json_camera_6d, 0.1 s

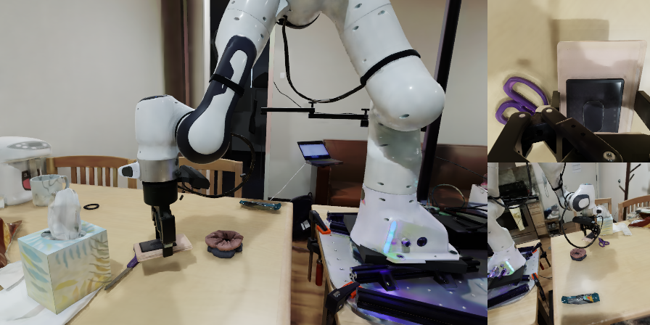R -191 200 616, -1 98 21, 48 19 -86, 77. Camera 387, 2 -98 -22
{"arm": {"position": [-0.191, 0.200, 0.616], "rotation": [0.878, -0.087, 0.471, 0.478, 0.189, -0.857], "gripper": 0.077}}

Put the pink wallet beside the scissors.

{"arm": {"position": [-0.175, 0.197, 0.569], "rotation": [0.878, -0.084, 0.472, 0.479, 0.204, -0.854], "gripper": 0.037}}
